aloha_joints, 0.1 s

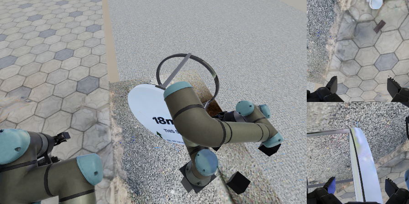R joints -19 -109 132 -77 -67 -136, 175 -476 468, 55 39 -74, -40 90 18, 88. L joints 73 -127 113 -103 -81 -14, 372 318 727, 48 2 -88, 0 100 2, 88. Camera -69 118 1321, 53 -34 -77, -54 -84 0
[1.269, -2.215, 1.967, -1.805, -1.417, -0.249, 1.00, -0.335, -1.898, 2.309, -1.351, -1.166, -2.381, 1.00]

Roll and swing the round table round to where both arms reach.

[1.269, -2.215, 1.967, -1.805, -1.417, -0.249, 1.00, -0.399, -1.856, 2.343, -1.355, -1.158, -2.481, 1.00]
